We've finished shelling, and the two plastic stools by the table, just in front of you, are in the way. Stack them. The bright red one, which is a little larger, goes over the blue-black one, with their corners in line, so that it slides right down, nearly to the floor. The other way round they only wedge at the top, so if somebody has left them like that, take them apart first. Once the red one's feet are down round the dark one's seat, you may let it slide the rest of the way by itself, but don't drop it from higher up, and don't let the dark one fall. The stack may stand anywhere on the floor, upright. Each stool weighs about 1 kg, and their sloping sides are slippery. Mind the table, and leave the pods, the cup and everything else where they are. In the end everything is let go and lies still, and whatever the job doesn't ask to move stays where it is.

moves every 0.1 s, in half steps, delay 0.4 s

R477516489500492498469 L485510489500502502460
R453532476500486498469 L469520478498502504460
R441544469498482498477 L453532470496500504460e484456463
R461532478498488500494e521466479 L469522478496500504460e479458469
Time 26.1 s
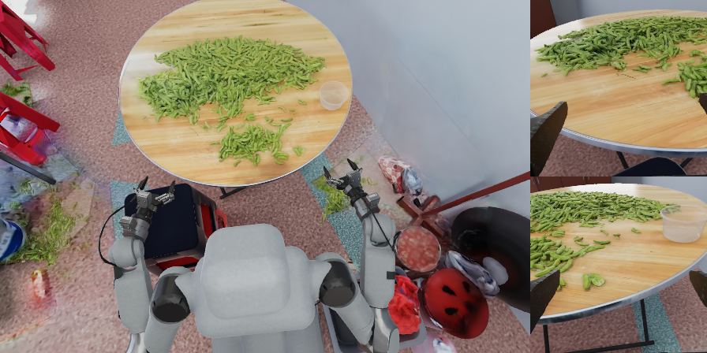C569 R566759367468528590594503533101e589767211 L402757350517528595598499483100e408767193

R461532478498488498500e525464483 L469528476494502504460
R449540473498484496500 L467524474496504504460
R439546469498482498500 L455530470496502504467
R461532478498488498500 L467522480496500502481
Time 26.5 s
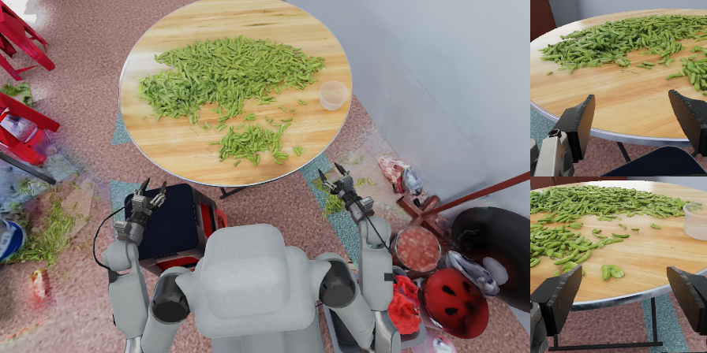C569 R557764362459527587591502542071e589763207 L396760346517528594598502481048e407762189

R461530478496488498500 L467522480494500504495e489474483
R449534475498484496500 L467522476496502504500e487470483
R437542469498482496500 L459528470494502504500
R459530478498488498500 L471522479
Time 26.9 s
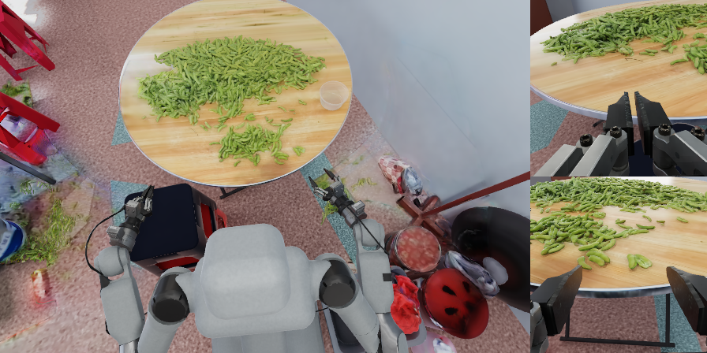C569 R549770358452528583587500550071e592759205 L391763342519530594598503479003e406758186

R459528478498486500500 L469518480496500504500
R449534475498484496500 L467520476496502504500
R439542471498482496500 L457526472494502506500
R457526480498488498500 L469518480494502504500
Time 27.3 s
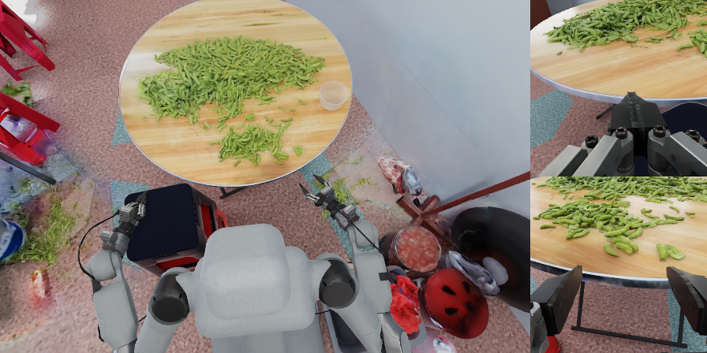C569 R539777353445530578581498558071e594757205 L385767338519533593597505478000e404754184

R459528482498488498500 L471516483494500504500
R447532477498484496500 L469518478494502504500
R437538473498480498500 L461524474494502504500
R457524482500486498500 L469518480
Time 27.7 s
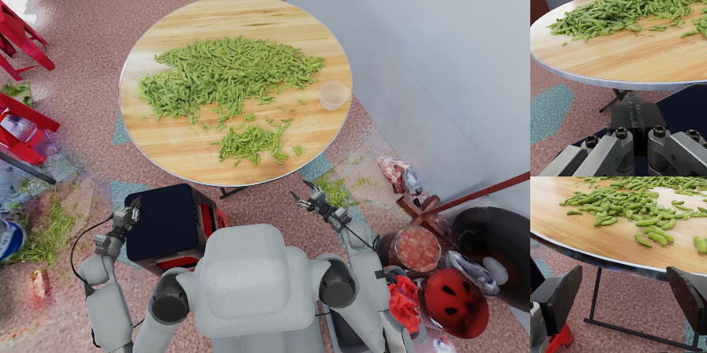C569 R529783348438532571575497566071e596757206 L379770334520535591597507476000e403751183

R459526482498486498500 L473518481494500504500
R447530477498484496500 L471518479494502504500
R439536473498482496500 L463522474492502506500
R457524482498486498500 L471518481494502504500
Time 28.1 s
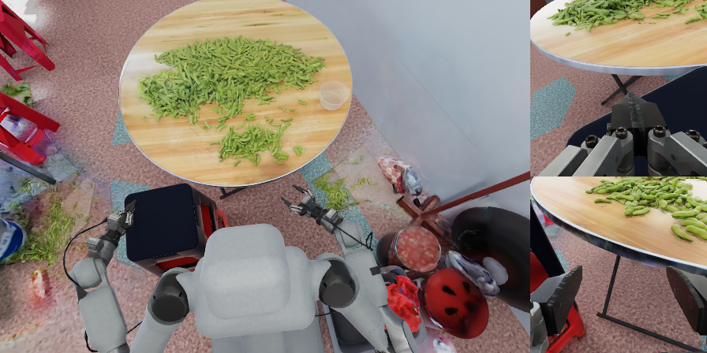C569 R519789344431534564567496575071e599757210 L372773330520539590597508475000e401749182

R457524484498486498500 L473516483494502504500
R447530481500484496500 L471518479494502504500
R435536475498480496500 L465520476492502504500
R457526482498486498500 L475516483494500502500
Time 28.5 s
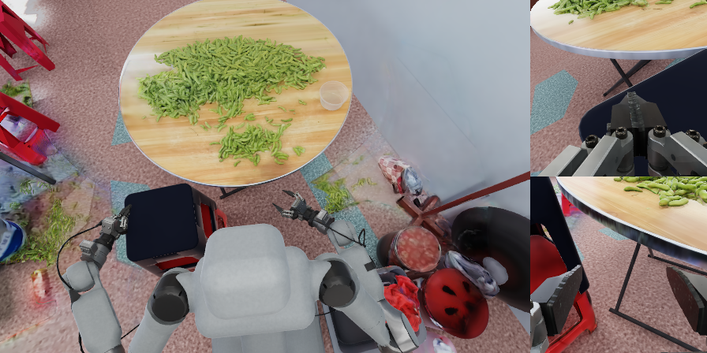C569 R509795339425537555558495581071e600760215 L367776326520543588596510473000e399746182

R457524484498486498500 L475516483494502504500
R447532479498484496500 L473520479494502504500
R437534479498480496500 L465520476492502506500
R457524484498486498500 L477516481494502504500
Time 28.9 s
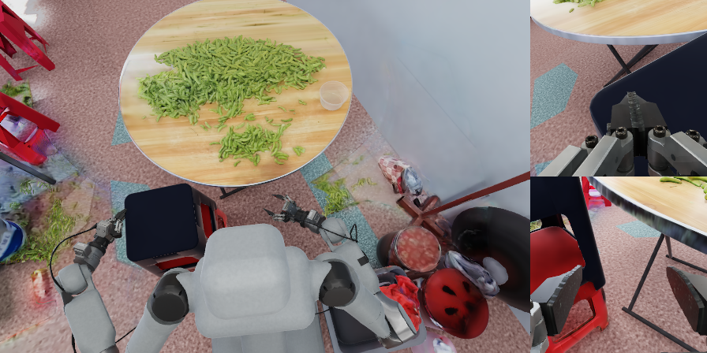C569 R500800336421538548550494587071e601763220 L362779323520546586595511472000e397745182

R455524488498488498500 L479514483494502504500
R443530483498484496500 L477520479492502504500
R433532481498480496500 L471520479492502504500
R455520488498486498500 L481516483494502504500
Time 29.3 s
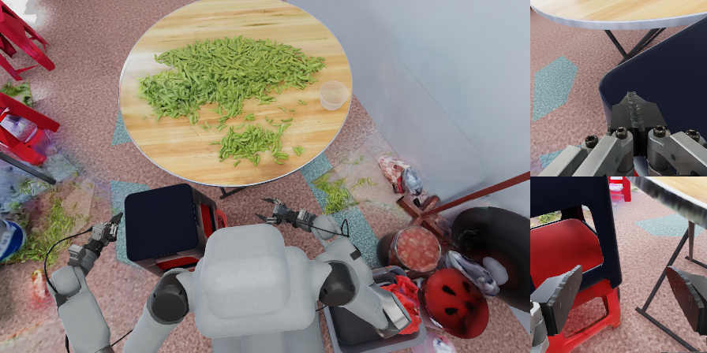C569 R490805332417541538539494592071e600767227 L357782320520550584594513470000e394742182

R454522490498486498500 L483516483494502504500
R443528487498482496500 L483520481492502504500
R431530485496480496500 L477522479492502504500
R452520492498486496500 L485516483494502504500
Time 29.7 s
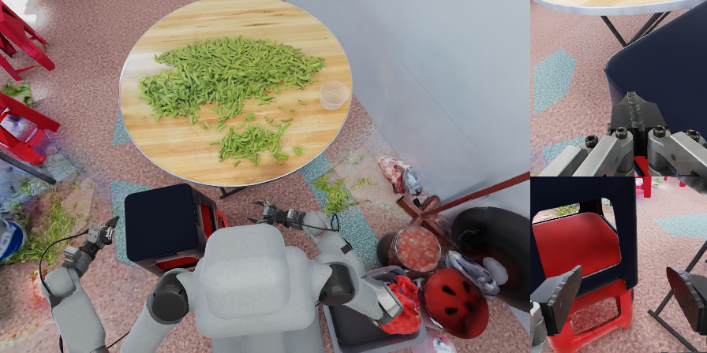C569 R479811329415543529529494596071e598772235 L353785317520553582594514468000e392740183

R454520494498486496500 L487518483494502504500
R442528491498482496500 L489520483492502504500
R428528490498478496500 L487524481490502504500
R452520496498486496500 L493518486494502504500
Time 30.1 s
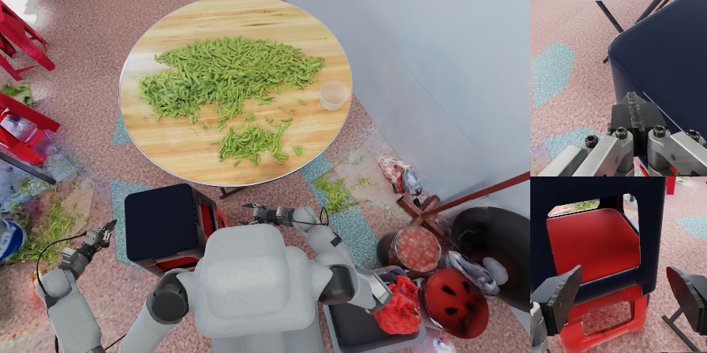C569 R469816326413546518518495598071e593778244 L350788314520557579593514466000e391739183

R454518500498486496500 L495520486494502504500
R442526497496482496500 L497524482492502504500
R432524499496480496500 L499528482490502504500
R452520500498486496500 L501520486492502502500
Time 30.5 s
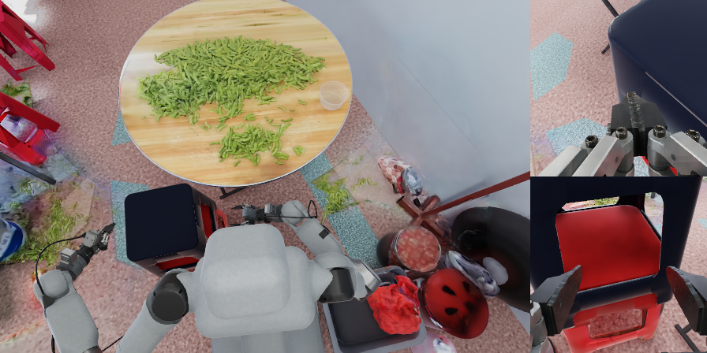C569 R457820324413549506504495600071e585784256 L347791311519562576592516464000e389737183

R462518502498488496500 L504518490494502502500
R464518500498488496500 L504518490494502502500
R464512504498488498500 L506518490494502502500
R472510503498490498500 L506514492
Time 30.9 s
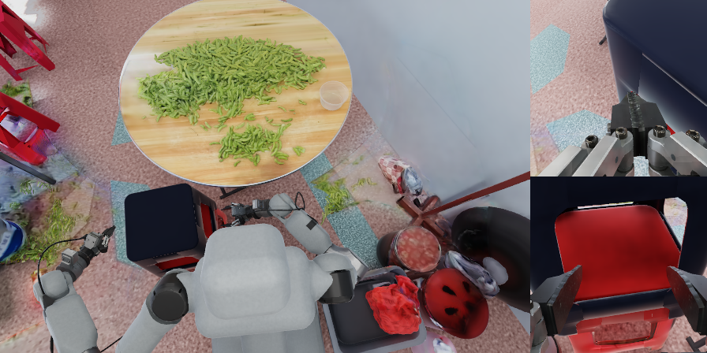C569 R447824323414551496493497600071e578787265 L347794309519565574591516462000e389736183

R478510503500492498500 L506512492496502502500
R480508499 L504510494
R482506499500496498500 L504510494
R484506499498494498500e495494530 L504510494496502502500
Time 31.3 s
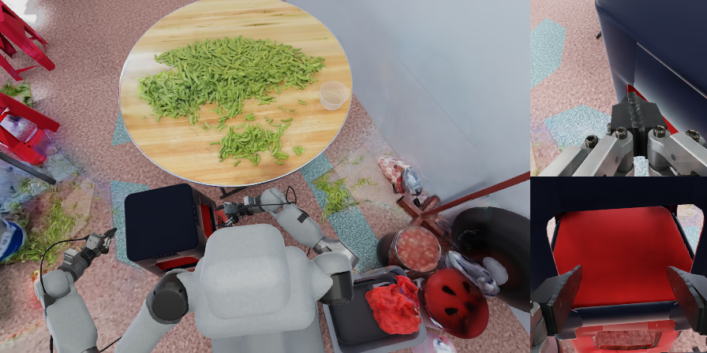C569 R440827324416553488485499599071e571788273 L347797307519567571591516461000e389735183

R484504501e496492532 L504510494
R488508503500496498500 L504508494
R494508500 L502506496
R496502500 L502506496
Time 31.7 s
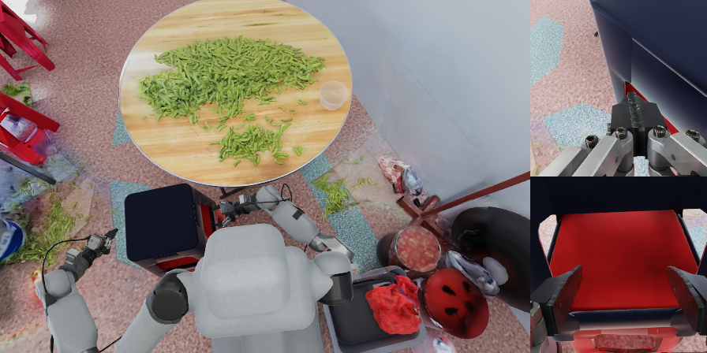C569 R436828323417553485482499598071e568788277 L348798307519569570590517460000e389734183

L502506496
L502504496
L500504496
hold
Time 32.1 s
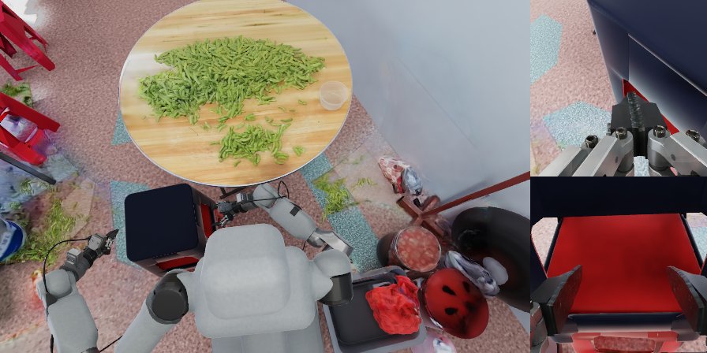C569 R434829324418554483480500598071e567787281 L348799306519569570590517459000e388734183

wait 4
R472510495 L510506502500502502500
R444522489500500498500 L520512507500504504500
R431526483500498496500 L530514509502504506500
R435528487e455500526 L530514507502504506500
R444514491e469496528 L536508508
R454502490 L536502510
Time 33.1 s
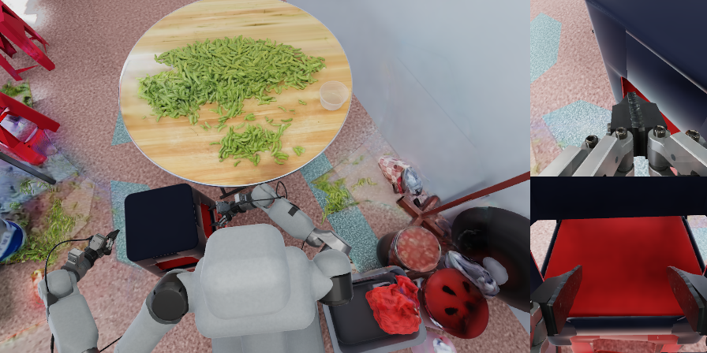C569 R431830323418554483479500598071e564787282 L349800306518570569589517459000e389734182

R470490493 L532502506502504498500
R482486493502500502500 L526500503500506498500
R484480493502498504500e505492518 L528502503500506496500
R478472491500498506500e505490524 L534502504500508494500
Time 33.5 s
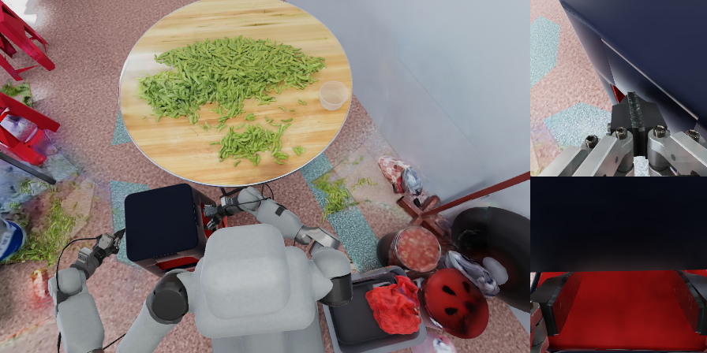C569 R417833320419555482478500598071e556788286 L355803308517570569588521457000e391735181

R473466487500496508500 L532500504500508494500
R465460486499498512500 L532498506500510494500
R453458486499498516500 L520494505500512496500
R443454483499500518500e480498509 L508492504502512498500
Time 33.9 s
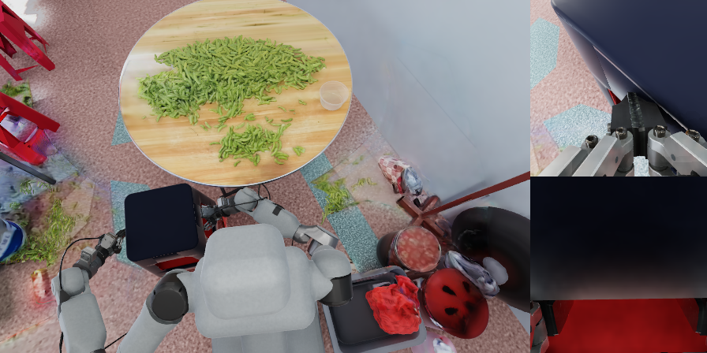C569 R416834320419556483479500598071e554787287 L355803308517570570588521457000e391735181

R435450481497502518500e477498511 L498488506502514498500
R433452479499500518500 L494486510504514498500
R429450480499500520500 L487482513506514500500
R427450480497502522500 L481480515506514502500
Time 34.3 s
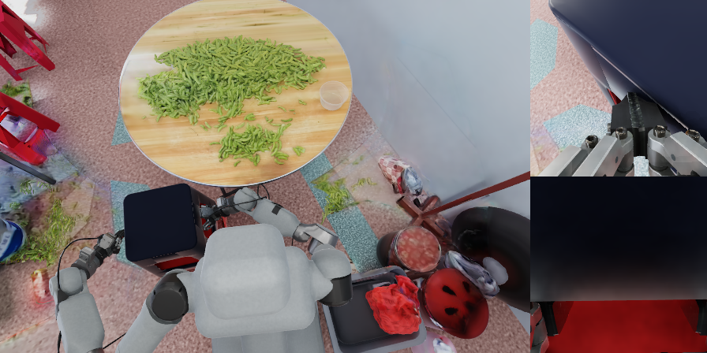C569 R414833320418554483479500598071e554787289 L354803308518570569587522455000e390734182

R427452480497502520500e466498506 L465480514506514504500
R427454480495502520500e465496512 L457478514506512504500
R423456482499502518500 L443478513506512504500
R421460480499504518500 L435474515508512506500
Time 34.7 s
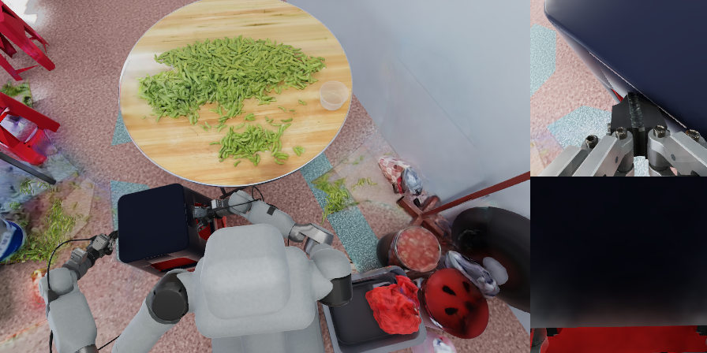C569 R404829318413547484481499598071e550787289 L348803307521570568583523450000e385733185

R419446478497504518500 L431460515508514508500
R423436480497504518500e476462577 L429450511508514510500
R455412488501500512500 L457420514509512510500
R485394489504496506500 L487398511509508510500
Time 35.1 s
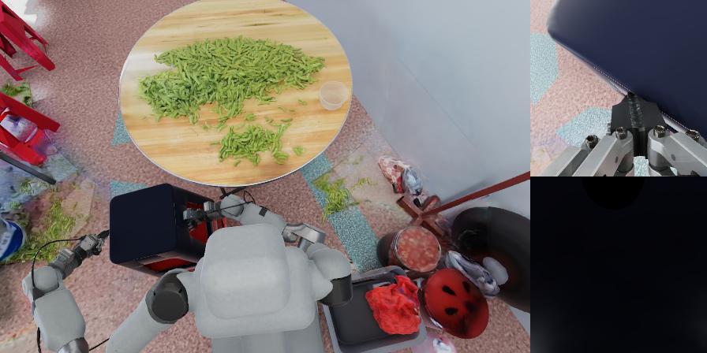C569 R391824316408537486485499599071e543786291 L338801307525570567577528443000e379732191

R510384498504498508500 L518394509507508514500e511468471
R524384501504498510500 L540400504505508516500e520462461
R500500500500500500500 L500500500500500500500
R500500500500500500500 L500500500500500500500
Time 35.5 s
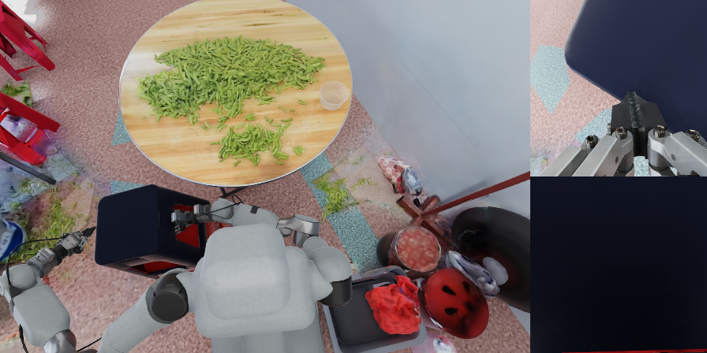C569 R381815313406531488487501599071e540782299 L328790308526569568570535438000e374729196

R509538484494500490500 L500498492
R518506501 L510476506
R502496502 L504496502
hold
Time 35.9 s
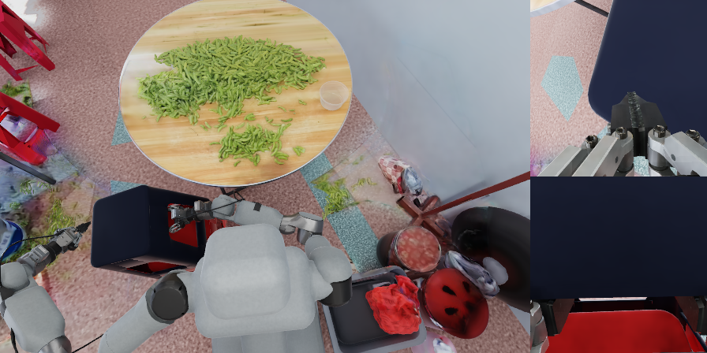C569 R382810314406530487487500599071e543781300 L330779308524569569566540437000e375725193

hold
hold
hold
hold
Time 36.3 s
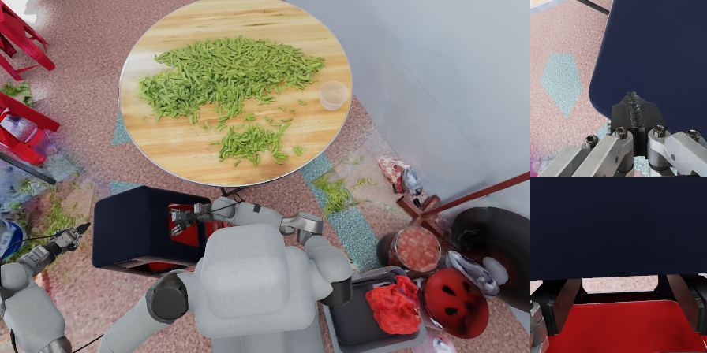C569 R384812312407533487486501599071e542782300 L331778308523569569566541437000e375725192

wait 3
R512506503500500498500
R522512503
R526516505502500496500
R520512501e519492515
R516506499e515490517
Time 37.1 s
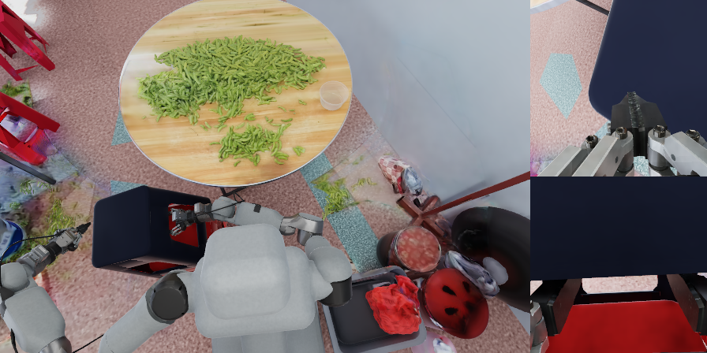C569 R385812313407533487487502599071e544781300 L331778309524569569566541436000e375725192

R510504498
R508504500502498498500
R508504500
R512506503
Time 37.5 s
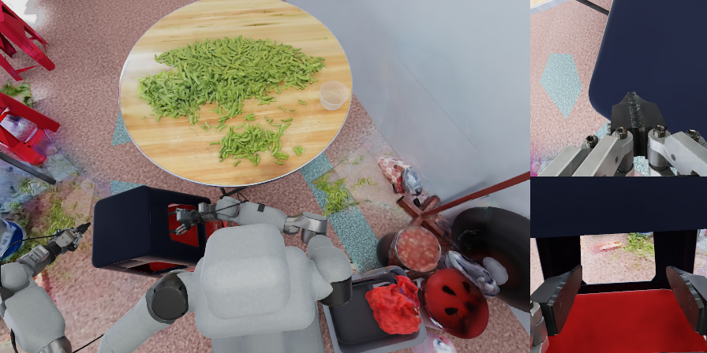C569 R389815314407535488487501599071e547781301 L331778308524569569566541436000e375725192

R514508501500500498500
R508504498e509490514
R502502496e503490514
hold
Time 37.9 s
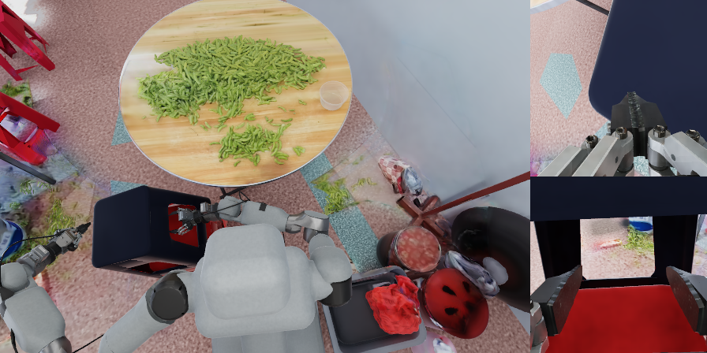C569 R391816314407536488487501599071e549780302 L331778308524569569566541436000e375725192

hold
hold
hold
R496498500 L476518493
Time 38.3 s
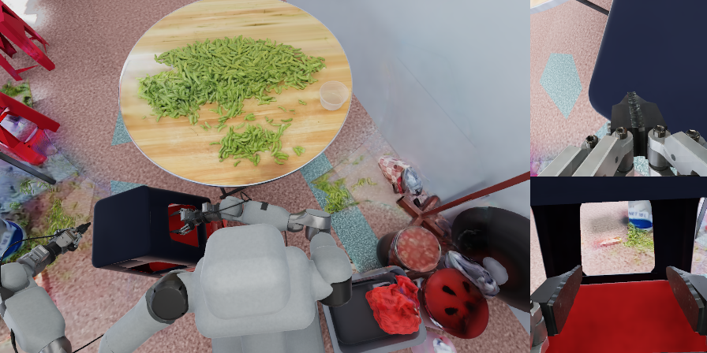C569 R392817314408537488487501599071e550779304 L331778308524569569566541436000e375725193

R492496498 L453534488
R490494498 L445540487
R490494498 L446538491e474482531
R490496498 L444540491e470482535
R490496498500500502500 L447546485
R488496497e491490514 L463556488
